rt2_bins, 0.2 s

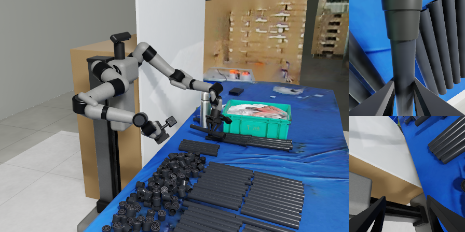R 315 -199 165, -17 92 -35, 70 -14 -70, 54. L 507 103 76, -11 -29 -95, -38 -87 31, 23. Camera 928 -1648 826, -33 88 -34, 94 35 0

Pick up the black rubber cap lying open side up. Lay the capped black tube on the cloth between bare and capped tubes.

0 128 128 128 128 128 128 99 129 127 122 132 125 153 255
